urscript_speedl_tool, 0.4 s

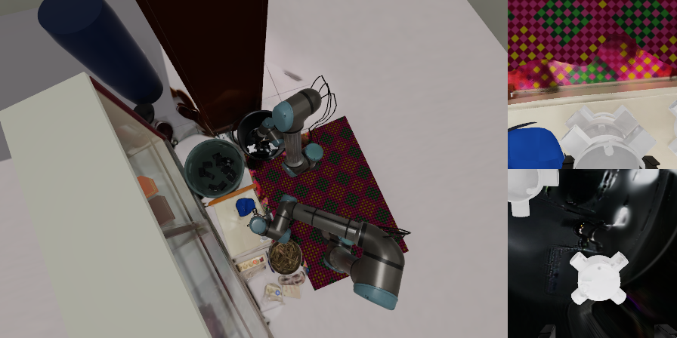R -14 1322 509, -34 93 -10, 30 0 -95, 76. L 14 1137 -61, 1 100 4, 30 3 -95, 51. Camera 1459, -1 98 22, 100 1 0

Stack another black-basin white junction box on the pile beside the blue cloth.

speedl(in_tool([0.061, -0.002, 0.097, 0.00, 0.00, 0.00]), a=5) # right
rq_move(33) # right
speedl(in_tool([0.010, -0.008, 0.037, 0.03, 0.06, 0.03]), a=5) # left
rq_move(222) # left
